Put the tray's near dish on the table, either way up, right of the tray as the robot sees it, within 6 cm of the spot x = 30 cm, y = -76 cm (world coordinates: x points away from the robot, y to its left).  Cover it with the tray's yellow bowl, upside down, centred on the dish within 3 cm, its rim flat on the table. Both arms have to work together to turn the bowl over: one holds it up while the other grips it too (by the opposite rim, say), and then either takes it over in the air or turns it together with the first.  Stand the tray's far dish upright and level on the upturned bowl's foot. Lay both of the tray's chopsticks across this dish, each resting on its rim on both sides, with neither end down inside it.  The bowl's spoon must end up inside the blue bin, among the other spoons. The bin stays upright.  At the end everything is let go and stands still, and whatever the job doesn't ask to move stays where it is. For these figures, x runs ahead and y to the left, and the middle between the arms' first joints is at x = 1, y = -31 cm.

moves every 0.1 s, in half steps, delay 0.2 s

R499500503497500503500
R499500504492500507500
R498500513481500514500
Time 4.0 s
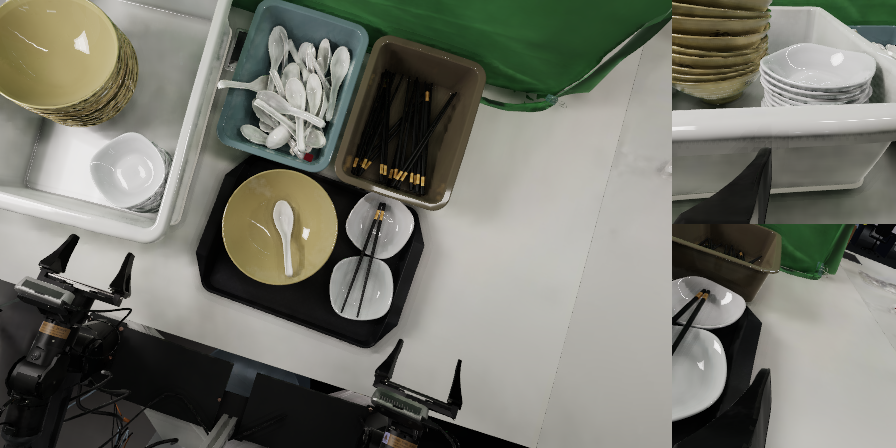C586 R541705206541530586589465469100 L394704254531527591595501467100

R498498520473498519500
R496498527465498523500
R496502533462500527500
R493508538460500527489
R492514542460502527489
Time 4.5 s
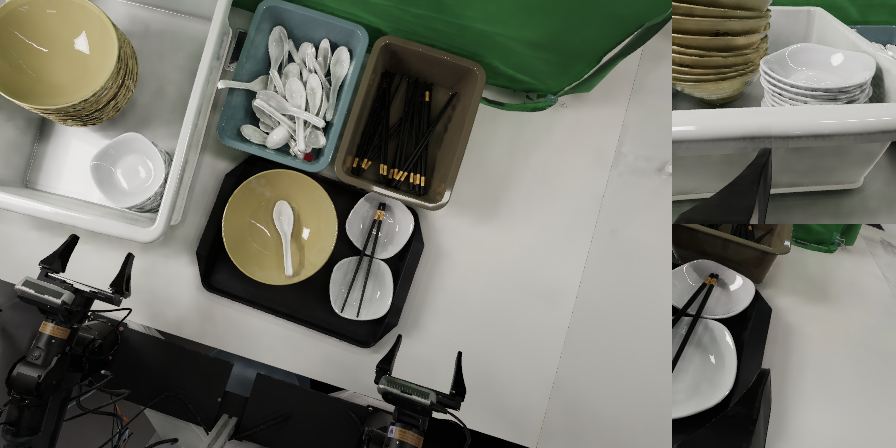C586 R541705208537547580592471475100 L394704254531527591595501467100

R489516543460504525484
R489516543459506523489
R480514544459506523482
R472514544457506522486
R463516547457508522480
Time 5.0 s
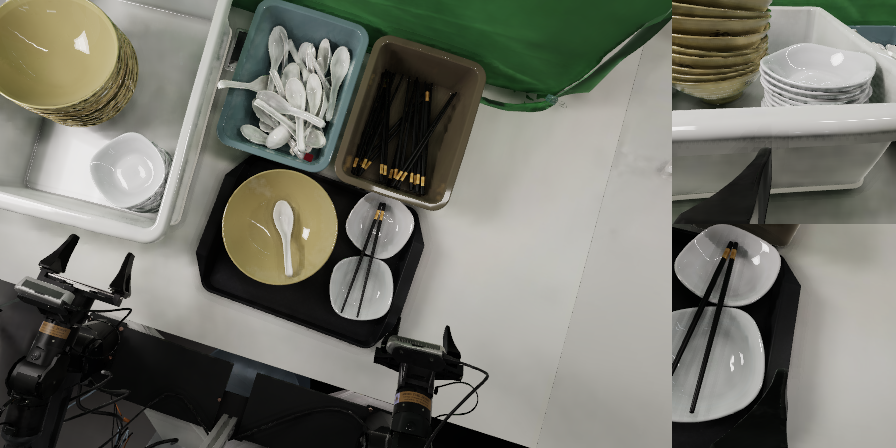C586 R538706217525574563597484480077 L394704254531527591595501467100

R456516547457510522486
R451522551456510520486
R447528552456510520492
R440536550456512520500
R442538543459512517500
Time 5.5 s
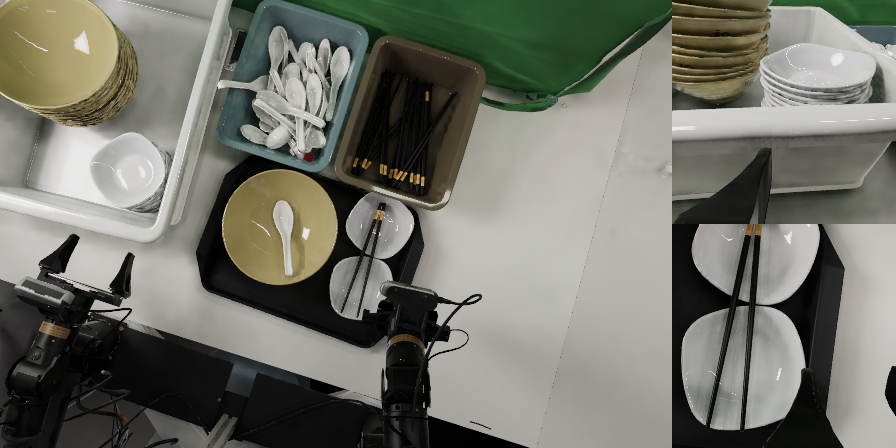C586 R530709228515592536598492480048 L394704254531527591595501467100

R453532532468510512500
R461528523473510508500
R466524517477508507500
R469522514479508507500
R472520511481506506500
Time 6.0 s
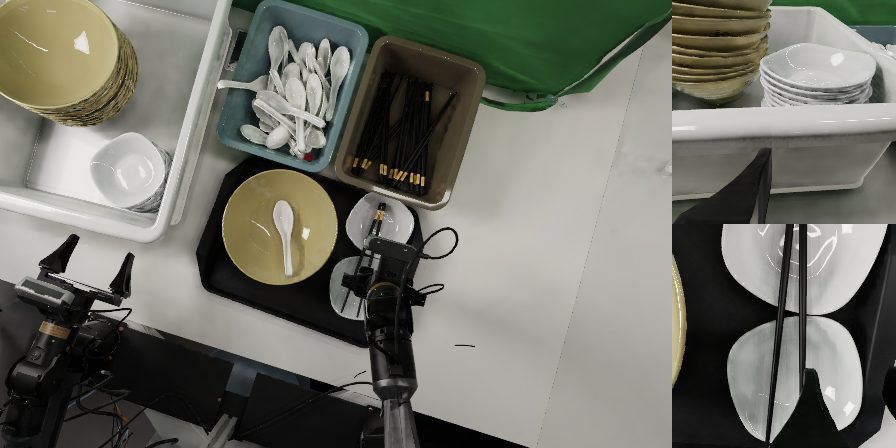C586 R520715237508599513597496475047 L394704254531527591595501467100

R477516507485504505500
R482514504487504504500
R484512503489504504500
R484512503490504503500
R484512503490504503500
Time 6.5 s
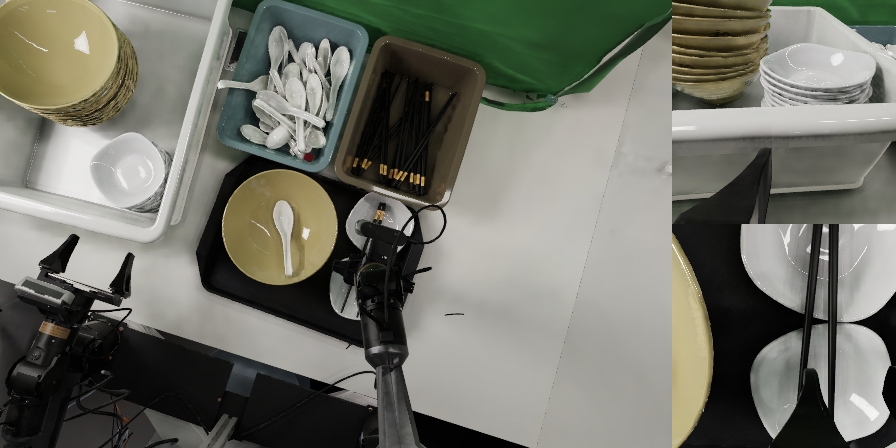C586 R516718240505600504596496473047 L394704254531527591595501467100

R484512503490504503500
R488508502490502503500
R491504499494502502500
R494502495
R496502495
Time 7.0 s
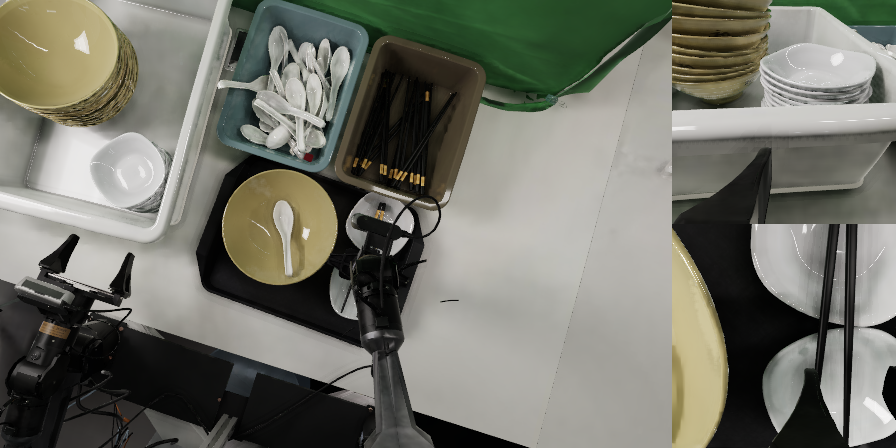C586 R513720241503600499596497471047 L394704254531527591595501467100

R496502495
R496502495
R497502497
R497502497
hold
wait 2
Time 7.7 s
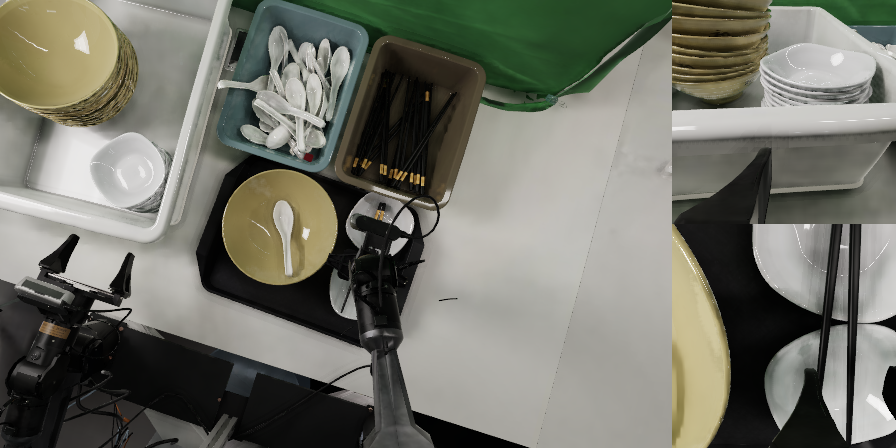C586 R513720241503600498596497471047 L394704254531527591595501467100

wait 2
R501500502
R501512502
R501524502
R501538502
R501548502
R501544502
R501534502
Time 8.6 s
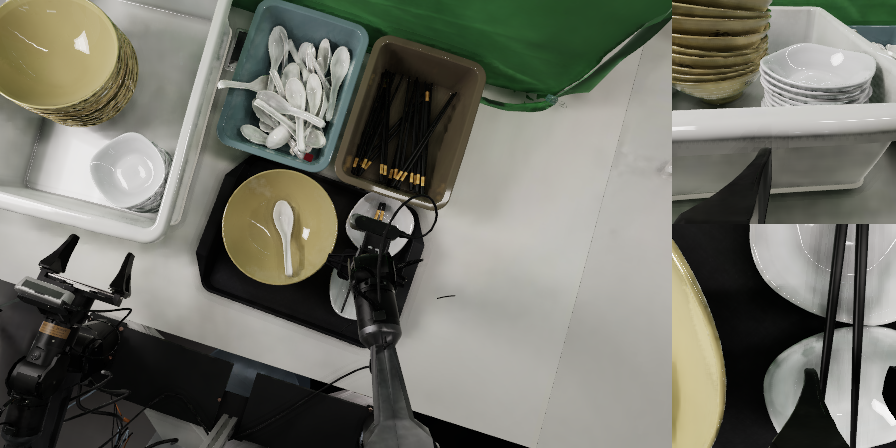C586 R513723240503600496596496471047 L394704254531527591595501467100

R501520502
R501510502
R501506502
R500506500
R500506500
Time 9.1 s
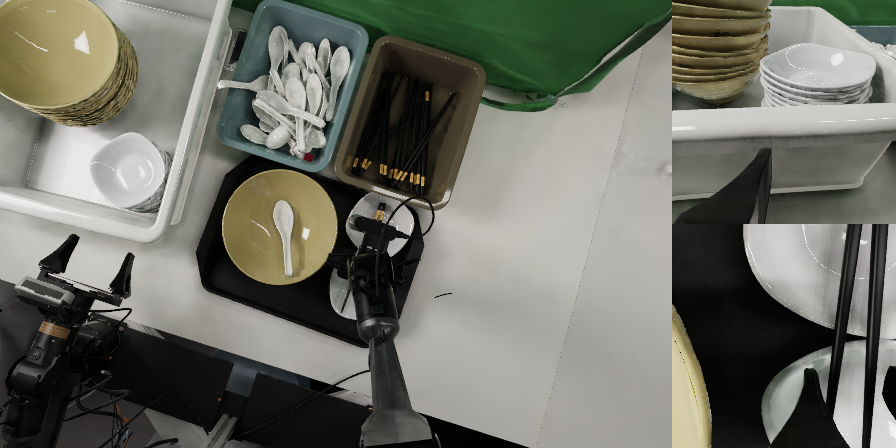C586 R513728240503600496596496471047 L394704254531527591595501467100

R500506500
R500504500500500500460
R500502500500500500460
R500500500500500500468
R500500500500500500488
R500500500500500500491
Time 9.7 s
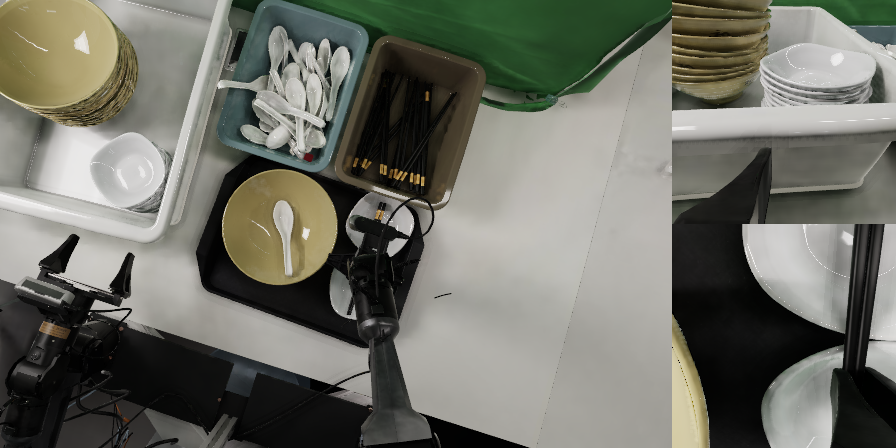C586 R513729240503600497596496471011 L394704254531527591595501467100

R500500500500500500491
R501500502500500500491
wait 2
R501494502506500498491
R501488502510500497491
R504478505517494495491 L504486499496502499500
R507468508522488491491 L510472497493504498500
R513470515520478491491 L517444495486508496500
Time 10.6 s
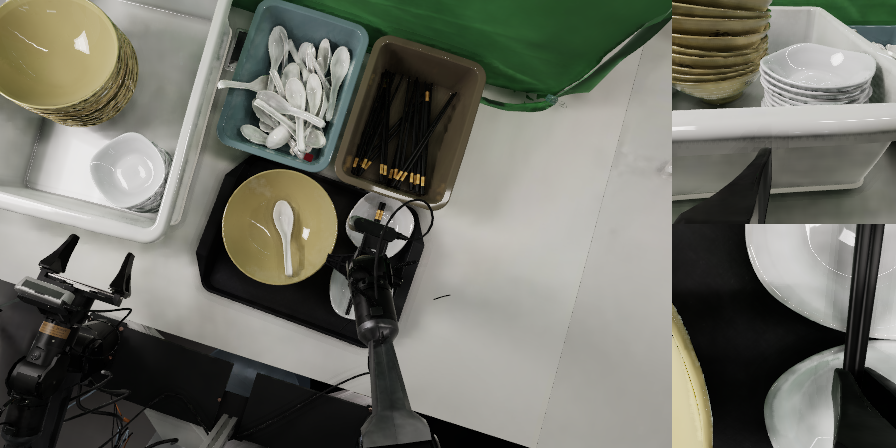C586 R512728240503600499595497470010 L394704254531527591594501467100

R516478518515472493491 L522428495479510494500
R516486518508470493491 L522428495477510495500
R518488517506464494491 L523430501471506494490
R521490521506462494491 L527432506467504496490
R520490523506466494491 L526440509469504495494
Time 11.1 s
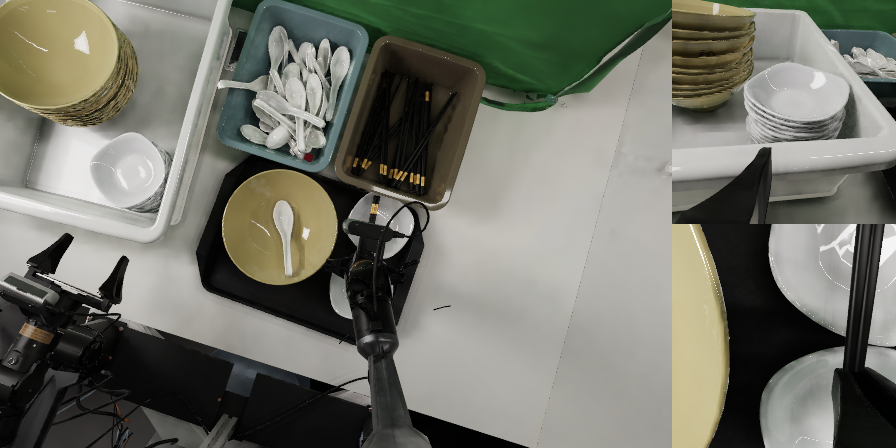C586 R513726242505600508599496484010 L398691254537535586593495462098

R517490528506462494491 L541456516463508495487
R514490523505474496491 L531480513472506496487
R510492518504484499491 L521496508482504497493
R506492513504494501491 L511502501491502497500
R504492511 L508502499494500495500
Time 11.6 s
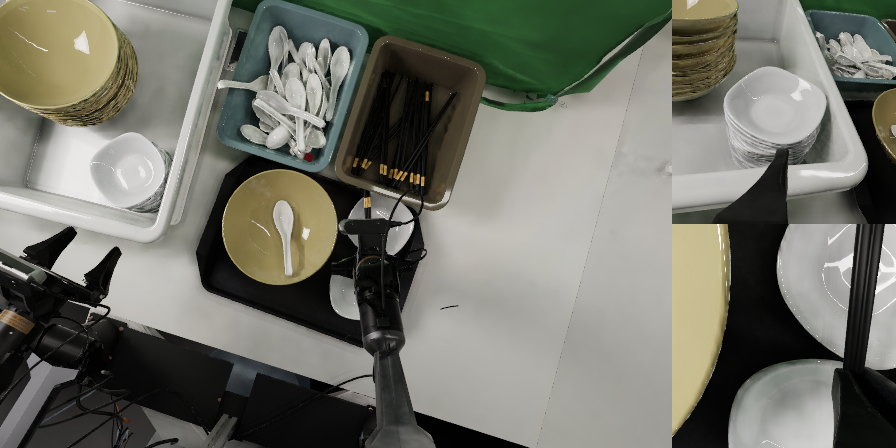C586 R517725244506599511600493506010 L403681256540550577591487461079

R503492510 L506500500
R503492510 L506498500
R502494508 L504498501
R502494506
R501496504
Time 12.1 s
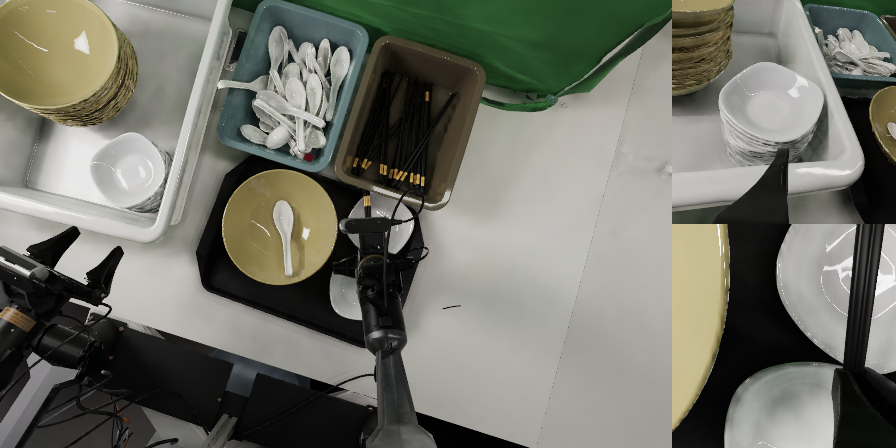C586 R517725245506599512599493507010 L404682256541552575591485461079

hold
hold
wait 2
R502494508501492497491 L514502504490502501500
R504488513503484497491 L528504510479502500500
R507492515501478497491 L538510515474500504500
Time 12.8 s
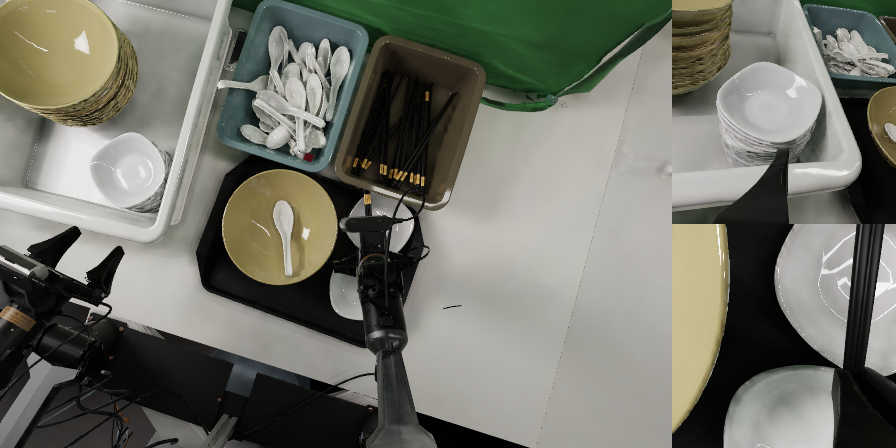C586 R517725246506599513599493508010 L405682256542552574591483461079

R509500510499476496491 L537516518475496508500
R510506505497476497491 L540514519482492510487
R509510503495476497491 L542510520487492511487
R510510505495474497491 L554516519484492509481
R511508507496472495491 L562526516482492510487
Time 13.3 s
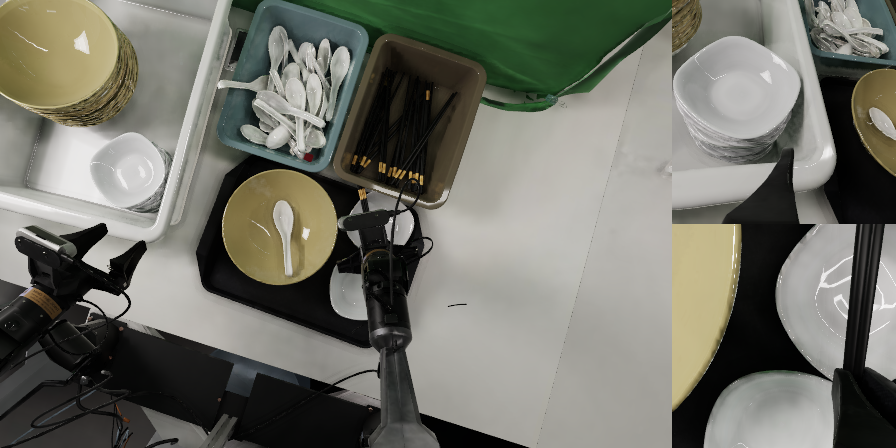C586 R519723248505599516597491523010 L414684258542566563590478463070

R511506509496470495491 L569534512480494509493
R508506504497478497491 L545524509487496506500
R508506504495478497491 L548522506487494506489
R508506504495476497491 L558526503486492509489
R511506507495472497491 L570526501483490507493
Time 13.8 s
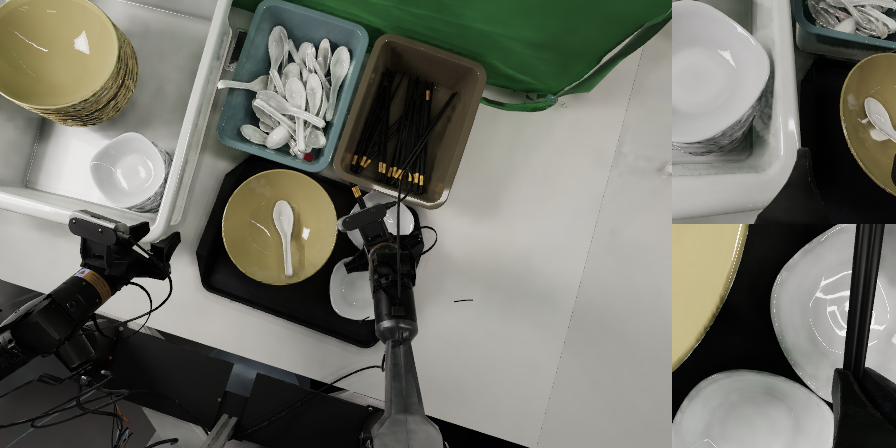C586 R522724251505598517591488540010 L427690260536577553593478470053

R506506500495478497491 L547522502490492507500
R506508500495478497491 L548522499490490507492
R507508502495476497491 L556520497490488507492
R509508503495472497491 L570526495488484508500
R506508500493478498491 L546518498494488506500
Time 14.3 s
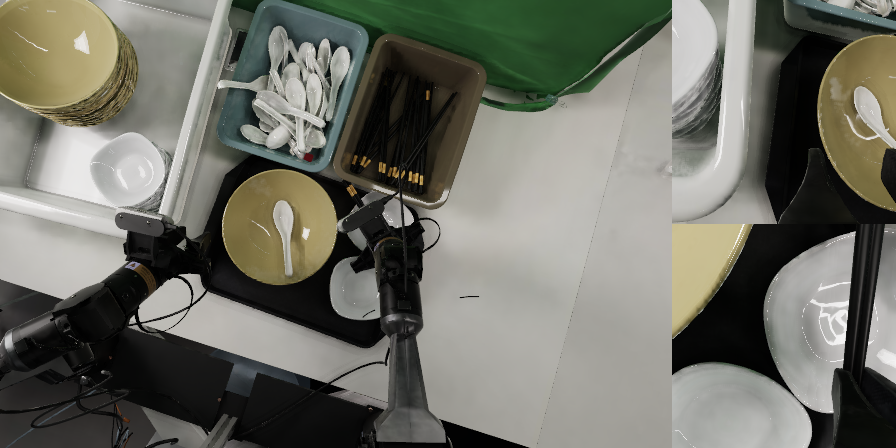C586 R524723254504598519583486554010 L440696258529584546595479478040

R506506500493478498491 L544520494494488508500
R507506502495476497491 L552524492494486508500
R509506503495470497491 L565530488492484509500
R506508500495478497491 L542522493496488508500
R506512498493482498491 L541524491496488508500
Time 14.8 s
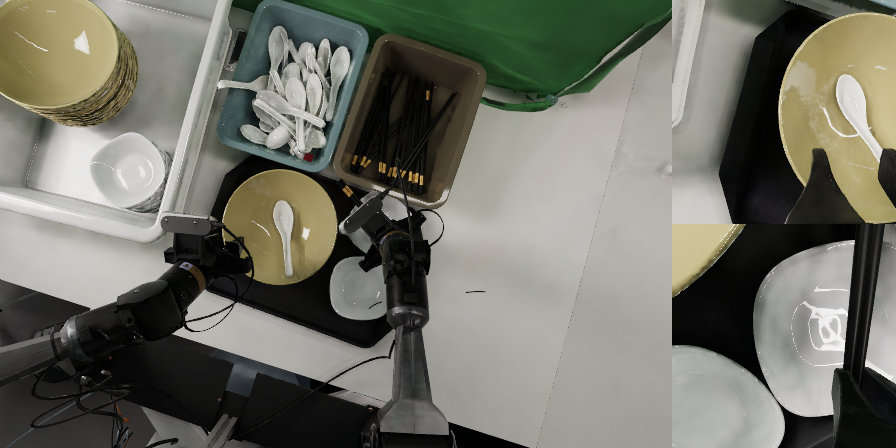C586 R526723256503598520572484567010 L454701255522589540598481489037

R503514497493482498491 L546530487496484508500
R506516498494480500491 L555538483494482508500
R503514495494486500491 L536528487497488505500
R500518494494492500491 L527526487499490504500
R498520492494496500491 L525526488499490504500
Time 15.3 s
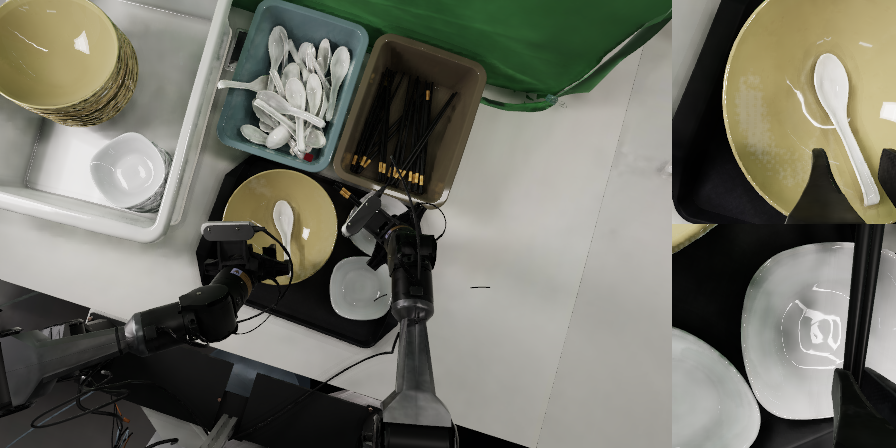C586 R528724259502598520562483577010 L466708251515592537599484500037

R498522492494496500491 L527528487499490504500
R498522492 L522524489500490506500
R498520494 L517518493499492504500
R498518494 L511512494501494504500
R498518492 L507508496501496504500
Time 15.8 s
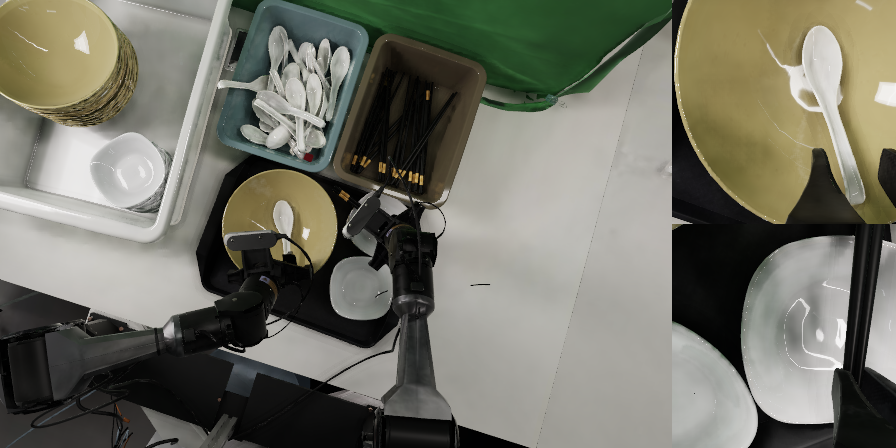C586 R529727258501598519559484579010 L473715247510593536599486506037

R498516492 L505508496
R499518490 L503508497501496504500
R499520490 L503508497
R499520490 L503508497501496504500
R499518490 L500504500
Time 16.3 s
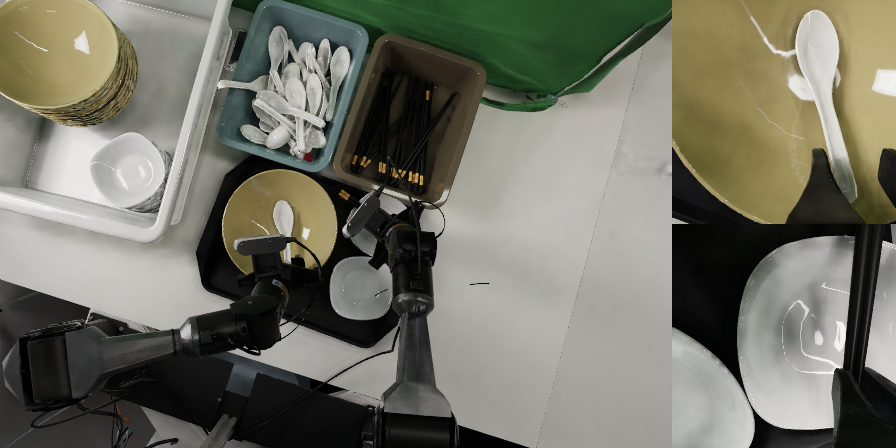C586 R529727259501598519559483579010 L476717246508593536599488509037

R499516490
R499514490 L495498504
R496514489 L493496504
R497510490 L494498502
R498506494 L497498503
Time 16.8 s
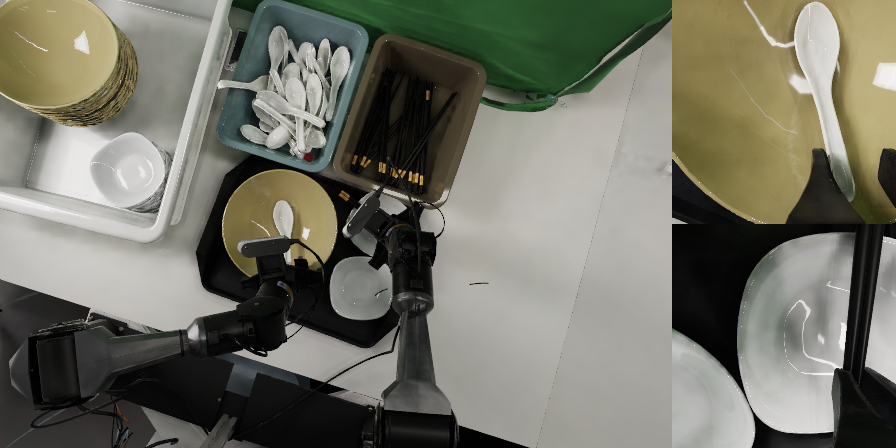C586 R529729259501598519559484579010 L477719245507593536599489511037

L497498503
hold
hold
hold
hold
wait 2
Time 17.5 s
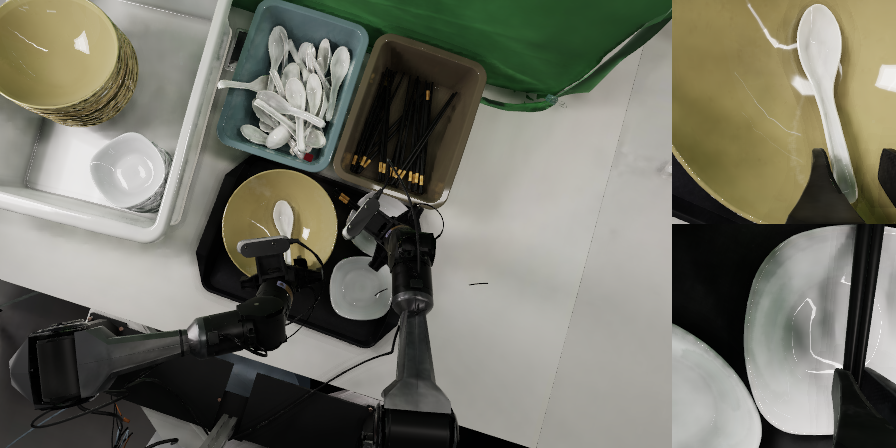C586 R529730258501598517559485580010 L476718245506593536599489511037

R500500500500500500506 L496498501500498500500
L493498504
L491510511499494503495
L489522518500492506495
L491538524499492511493
L491552526498492513493
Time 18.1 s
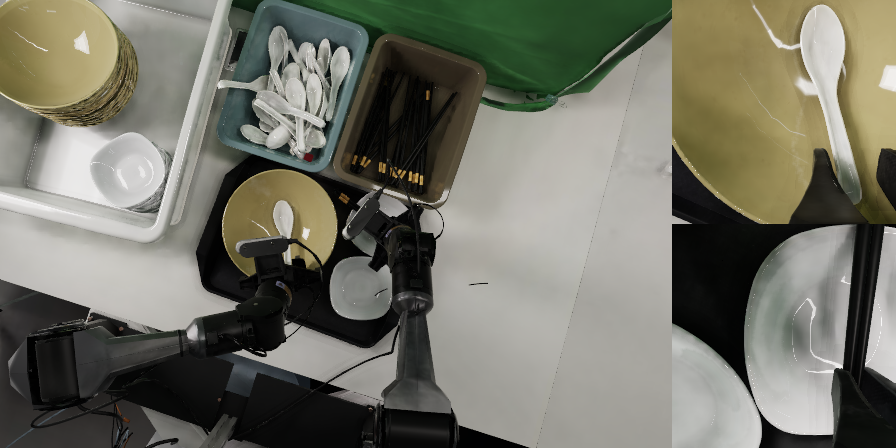C586 R529730258501598517559485580010 L476719246506593536599490511034

L495548523498494513494
L499536517499494509500
L502518512
L502510508
L502504508
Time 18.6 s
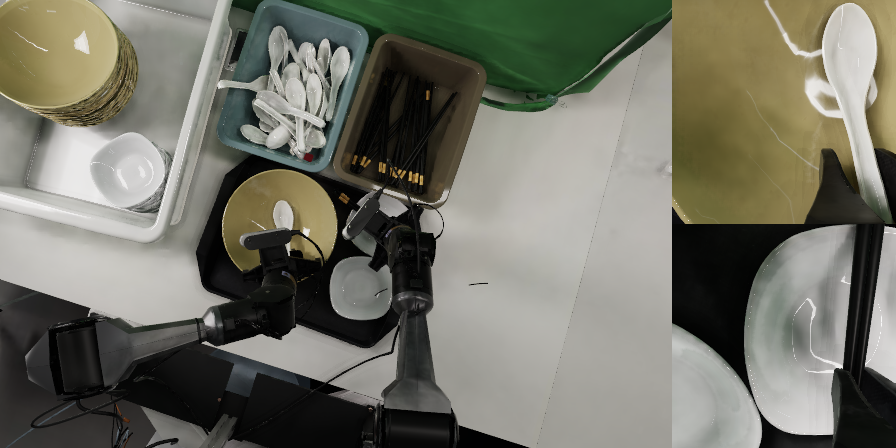C586 R529730258501598517559485580010 L474726249497593535599497515026

L502504506
L502504506500498500495
L502504506500498500495
L502504506500500500493
L501504504500500500493
L501502502500500500493
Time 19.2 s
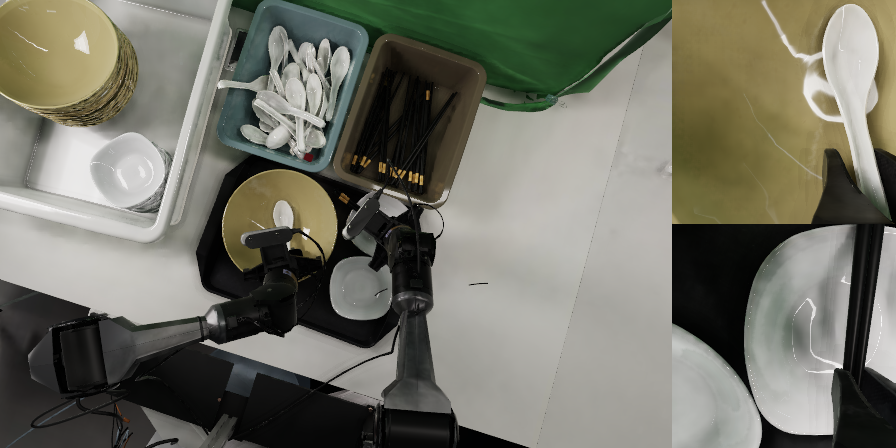C586 R529730258501598517559485580010 L474727249497593535599497516021

L502500499500500500493
L502500499500500500493
L500500500500500500495
L500500500500500500495
L500500500500500500495
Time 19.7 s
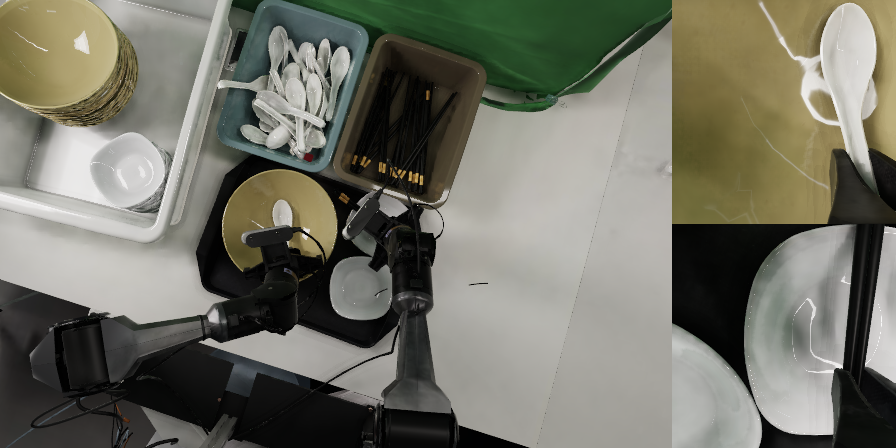C586 R529730258501598517559485580010 L474727250496593535599498516013

L500500500500500500506
hold
L500490500499502498500
L500480500501502496500
R500500500500500500518 L501450502503506491500
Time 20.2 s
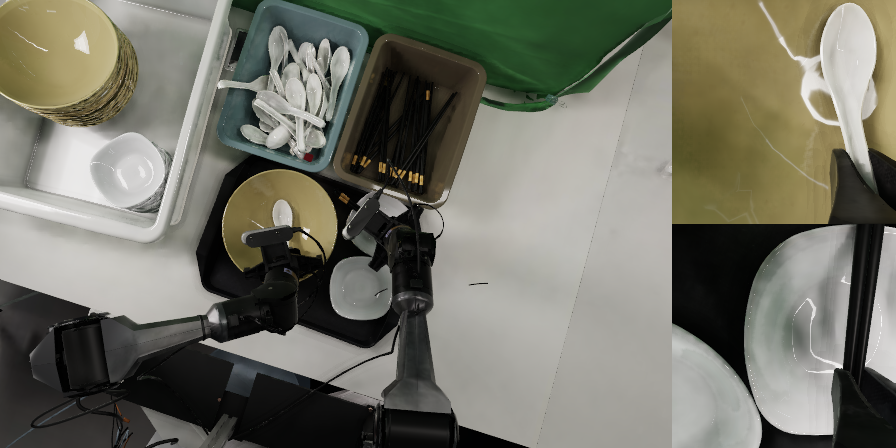C586 R529730258501598517559485580010 L474727250496593535599498516013

R500500500500500500518 L502424506503510484500
R500500500500500500511 L504410520508516485500
L504412532509520489500
L506422538510520491500
R500496500 L511432553511522494500
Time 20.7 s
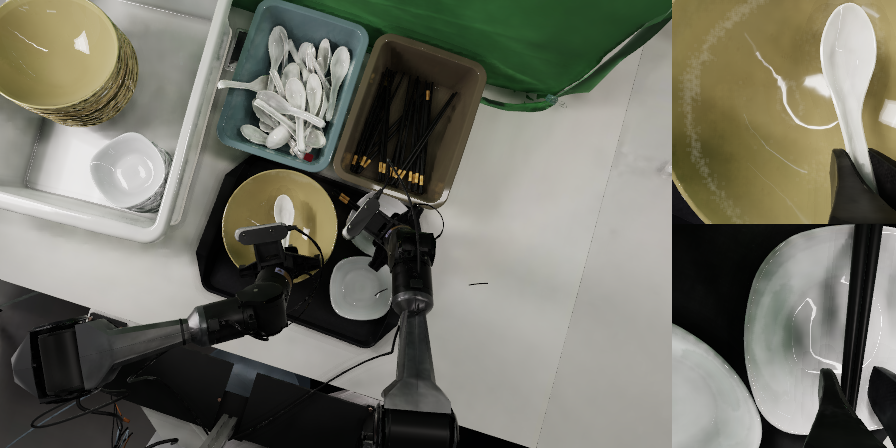C586 R529730258501598517559485580027 L475717252505593538599490511013

R500490500 L513440567511522496500
R500486500 L514446577512522498500
R500486500 L511462555508516499500
R495476497 L512478557507516502500
R493464498502498499500 L513492567508516504500
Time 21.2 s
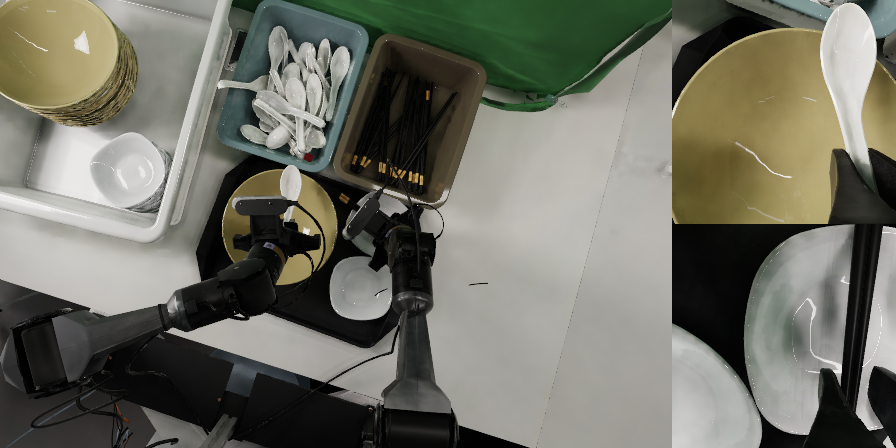C586 R529730258501598517559485580027 L477705264513590542599487497013

R491454497503500497500 L515494579508518504500
R492460496 L510496564505514503500
R481460487504500492500 L514496563506514500500
R472460477505500488500 L517496568506516498500
R463458468506500486500 L521496579506518498500
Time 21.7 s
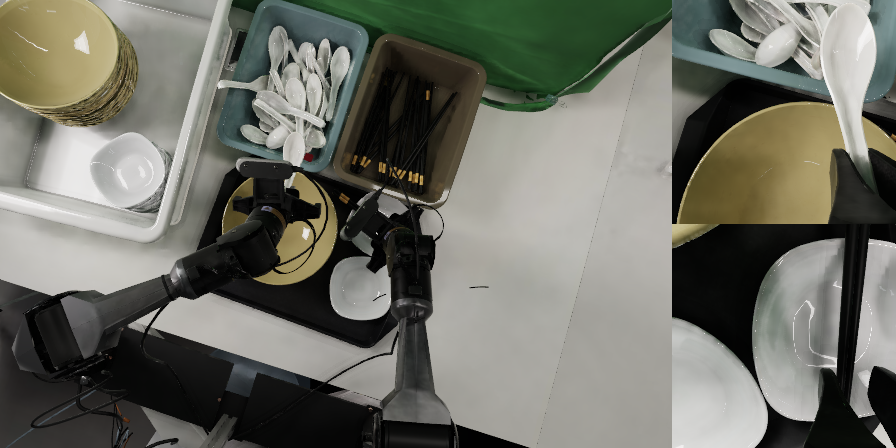C586 R527725257501598519560484579027 L477703279512588546599492489013

R472470471503500489500 L517498562505516496500
R469476462506502486500 L514496565505516496500
R461480449507502481500 L516494570507516496500
R455478443510504478500 L519490580510520497500
R467480462512502484500 L516492564508516498500
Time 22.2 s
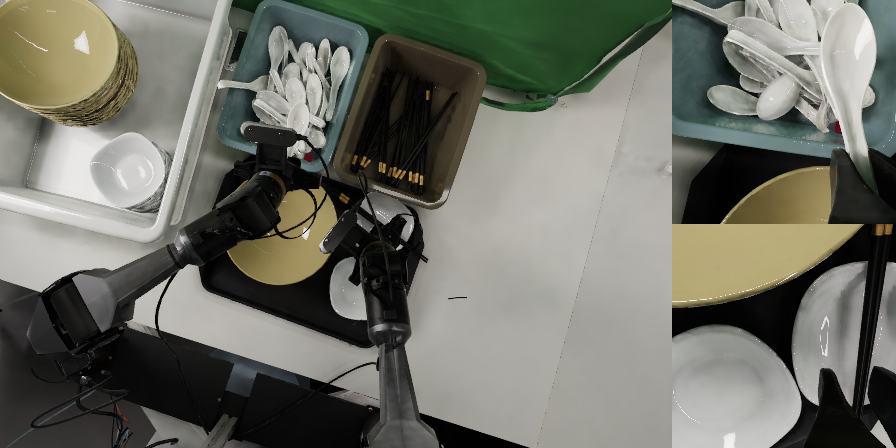C586 R519719251509597522558477578027 L478704294515587547598494480013

R471484461514502485500 L514490565509518495500
R467488454515500483500 L516486570511520494500
R459490444517500480500 L519484580513524494500
R470490459514500485500 L516486564511518494500
R473490456515500487505 L512490565511518494500
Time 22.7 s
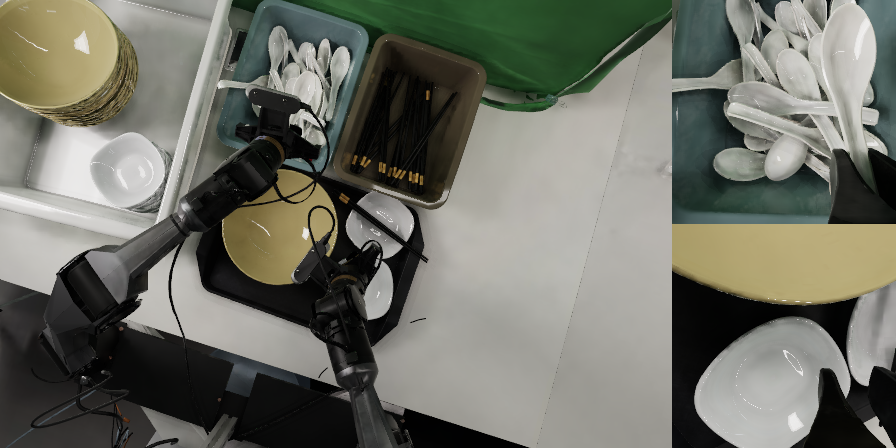C586 R510718240520594527555466576027 L479703309519584550595497470013

R470490446517500486505 L512494570512518492500
R464490434520498483500 L513494580514522491500
R479490454515500487500 L512494557510516493500
R489498453519500486500 L513506546508512493500
R493504445522500483500 L515516541508510493500
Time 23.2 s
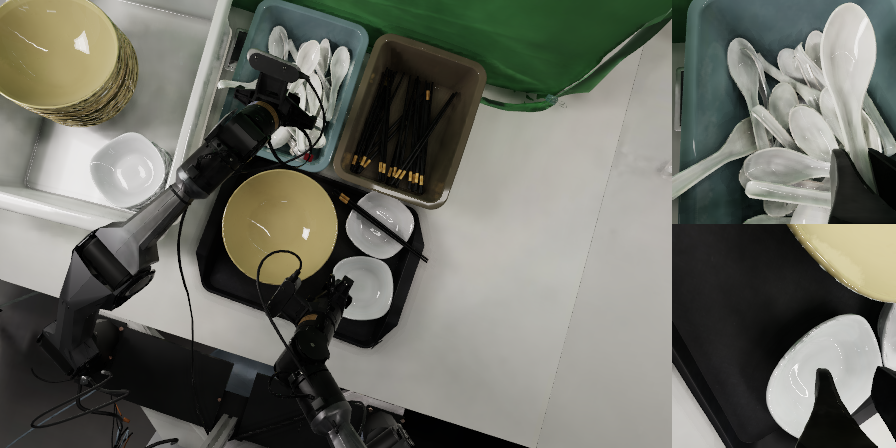C586 R501718228526589537550454573032 L478704324524581553591499459013

R492506442526500481500 L520520538508510493500
R505510455526500481500 L520528529506508494500
R516510470524500484500 L518526524506506492500
R521510479520500485500 L520520517506504492500
R520508485519500486500 L519518513504504492500
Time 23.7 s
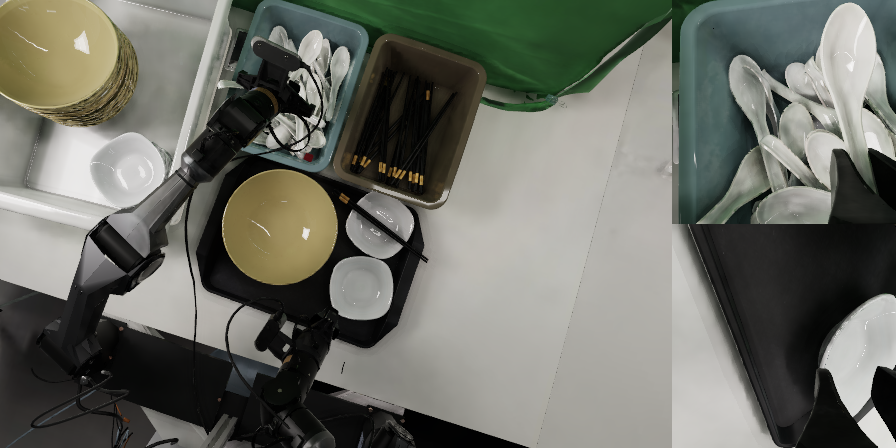C586 R499721216534581548544441568032 L479711332526580554589501455013

R517508488515500487500 L518516509502502493500
R517504495513500488500 L515512508502502493500
R516502497512500490500 L515506508504502492500
R515502500512500490500 L516502510504502492500
R517502501512500490500 L514504510504502492500
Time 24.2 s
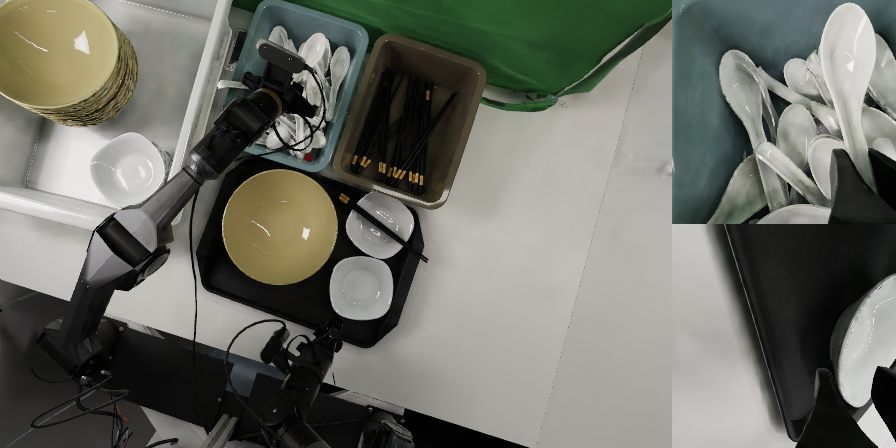C586 R501725212538575555540434563032 L480717333527580554589501454013

R515500502509500489500 L513506508502502493500
R514496504508500491500 L513498508504502492500
R510492505506500492500 L513492507504502492500
R509492508506500494500 L513486507504502492500
R509492508506498494500 L512486505504502492500
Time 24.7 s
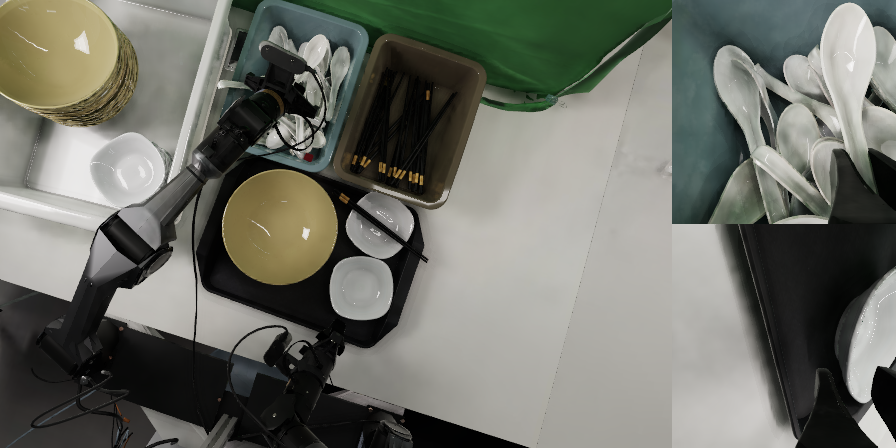C586 R502726211539572557539431561032 L480720334527580554589501454013

R509492508506498494500 L512486505504502492500
R506492506505500494500 L511486503504502492500
R503494503 L509488503502500493500
L506490500
L502492499
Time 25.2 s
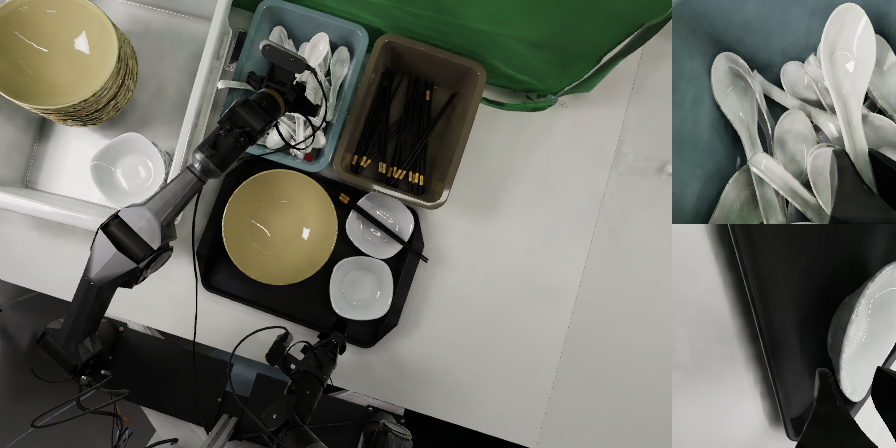C586 R503726212541570558537429560032 L481720335529579555588500453013

L503492501
L501492502
L500494500
L500496500
L500496500
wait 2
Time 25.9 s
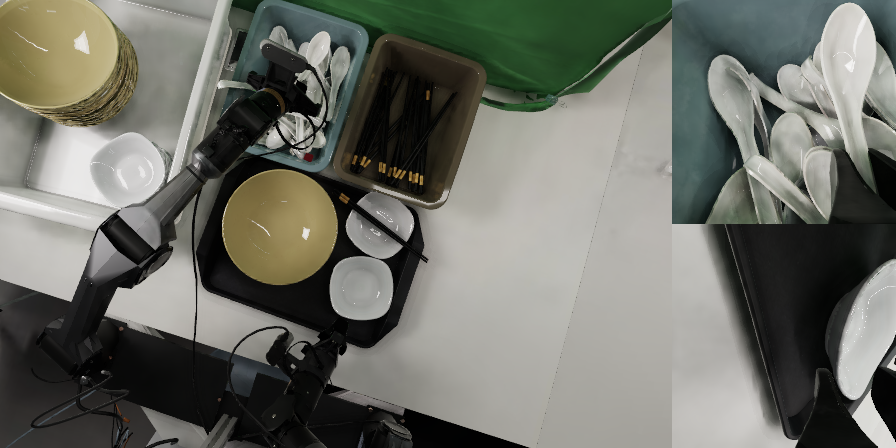C586 R503725212542569559536428559032 L482719335530578555588499453013

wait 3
R503504503
R504508507
R509516516 L500500500500500500519
R511526522503498501500 L500500500500500500519
R514534525503498501495 L500500500500500500512
R516538524501498502495
R515534522499498503493 L499492496
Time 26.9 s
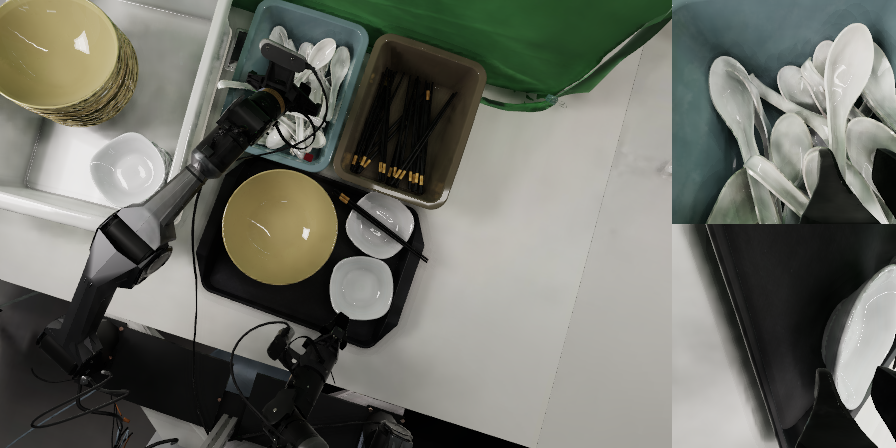C586 R504727215542568560536427558031 L482719335530578555589499454030

R514530517499498503493 L496484493
R511524509498498501493 L491462484
R510518505498500501493 L486448477
R508514499496500501493 L485440465499504504500
R507510496496500501495 L484438457499508509500
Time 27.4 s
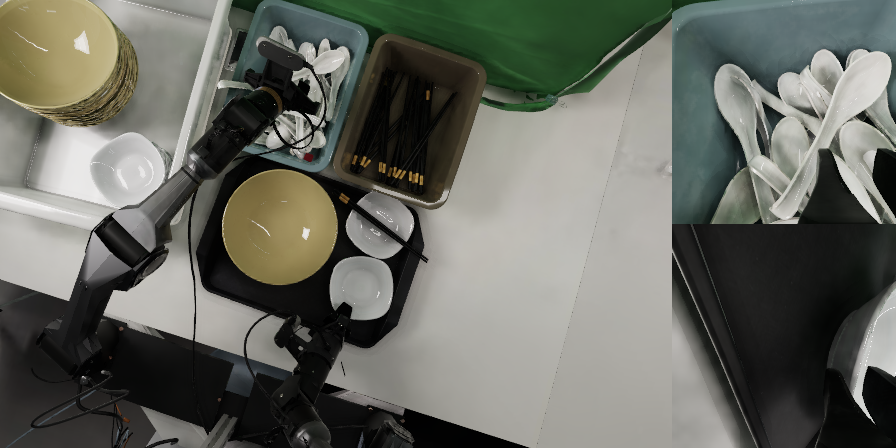C586 R506732220541567562536426557019 L481713334531577556589498454030

R506510494496500501494 L486450442502518518500
R506510494496500501495 L492462429503526524500
R505508494496500501495 L497478417507534529500
R505506496496500501495 L496488413510538532500
R501496497498500501495 L492496414513540534500
